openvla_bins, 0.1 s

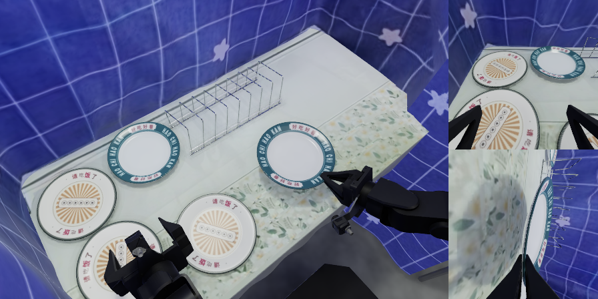R 229 62 718, -67 -32 67, -30 -70 -64, 3. L -160 167 596, -56 -45 70, 80 -51 31, 99. Camera 707, 0 -52 -85

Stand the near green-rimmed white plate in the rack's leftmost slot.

130 124 116 129 128 128 0 128 128 128 128 128 128 255
